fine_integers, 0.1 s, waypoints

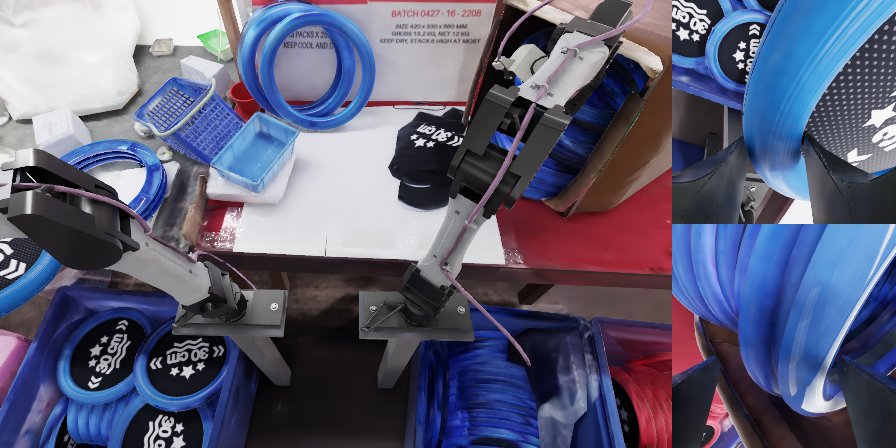R 345 -479 230, 51 -23 -83, 60 -59 53, 86. L -98 536 228, 9 37 -93, 89 39 24, 39. Camera -261 -54 762, 53 4 -84, 3 -100 -3
34495,-47900,22990,24112,10941,5307,8586,-9819,53649,22817,-15701,-25180,-5482,3868

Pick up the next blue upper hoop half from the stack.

34495,-47900,22990,24028,10999,5348,8674,-11905,56355,13586,-14521,-27535,-4815,0
